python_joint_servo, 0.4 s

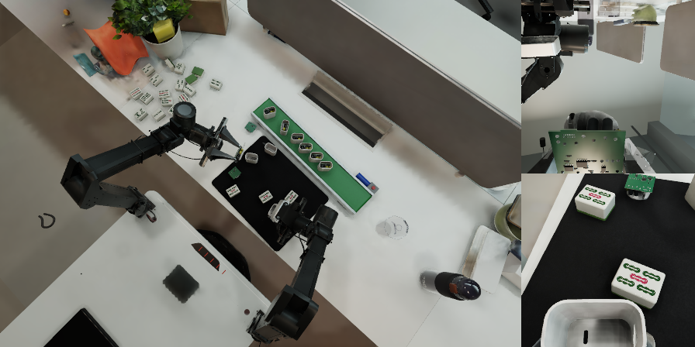R joints 13 112 74 -48 -55 -86, 322 -86 73, -15 81 -57, 98 19 1, 46. L joints -4 83 53 13 66 -163, 358 124 241, 31 -94 -15, 95 31 -1, 38. Camera 208 -118 1071, 18 16 -97, 68 -74 0
right.servo_j([0.224, 1.957, 1.299, -0.838, -0.964, -1.502])
right.gripper.move(0.046)
left.servo_j([-0.065, 1.454, 0.917, 0.227, 1.155, -2.839])
left.gripper.move(0.038)

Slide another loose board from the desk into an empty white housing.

right.servo_j([0.337, 1.956, 1.505, -0.604, -1.088, -1.014])
right.gripper.move(0.035)
left.servo_j([-0.306, 1.717, 1.164, 0.359, 1.154, -2.936])
left.gripper.move(0.026)
